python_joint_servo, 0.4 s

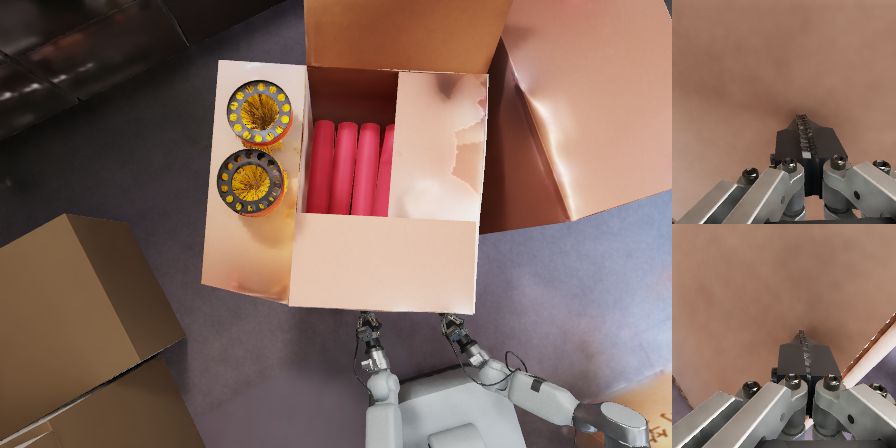R joints -47 66 -50 59 25 21 36, 458 -42 414, 87 31 -38, 44 -84 32, 0. L joints 59 -72 5 -54 -56 -27 -3, 536 214 424, 92 -3 -38, 14 -91 40, 0. Camera 723 268 1794, 8 -2 -100, -24 -97 0
right.servo_j([-0.814, 1.151, -0.877, 1.022, 0.435, 0.362, 0.629])
right.gripper.move(0.000)
left.servo_j([1.026, -1.265, 0.081, -0.949, -0.974, -0.465, -0.059])
left.gripper.move(0.000)

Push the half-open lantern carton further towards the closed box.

right.servo_j([-0.794, 1.141, -0.855, 1.022, 0.446, 0.359, 0.642])
left.servo_j([1.008, -1.270, 0.085, -0.968, -0.969, -0.475, -0.051])
